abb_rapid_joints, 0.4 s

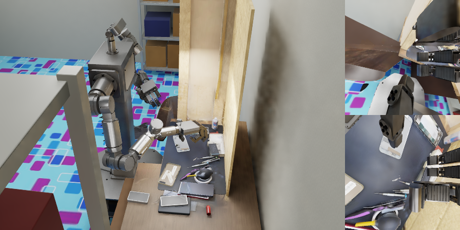R joints -82 74 -155 109 126 37 60, 451 -116 93, 2 13 -99, -100 -4 -3, 78, tips -60 -49 147, -82 -139 145, -58 -158 143, -6 -90 64. L joints -35 -51 -94 130 -133 -47 -40, 181 204 111, 22 -2 -98, 71 -68 17, 21, tips -57 92 118, -57 116 114, -34 141 123, -11 105 31. Camera 494 -1623 1291, -8 82 -56, 99 10 0
T_ROB_R: MoveAbsJ [-81.6,74.1,-155.1,108.6,126.1,37.4,60.0], vmax, fine, tool0;
T_ROB_R: g_MoveTo 78.5;
T_ROB_R: Set_thumb [-59.8,-48.8,146.5];
T_ROB_R: Set_index [-82.2,-138.5,145.3];
T_ROB_R: Set_middle [-58.3,-158.0,143.0];
T_ROB_R: Set_ring [-5.6,-90.2,64.2];
T_ROB_L: MoveAbsJ [-35.3,-50.9,-94.2,130.4,-133.1,-46.9,-39.5], vmax, fine, tool0;
T_ROB_L: g_MoveTo 21.0;
T_ROB_L: Set_thumb [-57.1,92.3,118.3];
T_ROB_L: Set_index [-57.1,116.0,114.2];
T_ROB_L: Set_middle [-34.0,141.3,123.1];
T_ROB_L: Set_ring [-11.3,104.8,31.3];

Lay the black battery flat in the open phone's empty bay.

T_ROB_R: MoveAbsJ [-85.4,82.1,-150.8,105.6,121.3,39.3,55.9], vmax, fine, tool0;
T_ROB_R: g_MoveTo 74.1;
T_ROB_R: Set_thumb [-59.8,-50.4,145.9];
T_ROB_R: Set_index [-81.7,-137.8,145.1];
T_ROB_R: Set_middle [-57.9,-157.3,142.8];
T_ROB_R: Set_ring [-5.7,-90.1,63.9];
T_ROB_L: g_MoveTo 22.4;
T_ROB_L: Set_thumb [-57.1,92.7,117.8];
T_ROB_L: Set_index [-56.9,115.4,113.8];
T_ROB_L: Set_middle [-33.9,140.9,122.9];
T_ROB_L: Set_ring [-11.6,104.8,30.4];
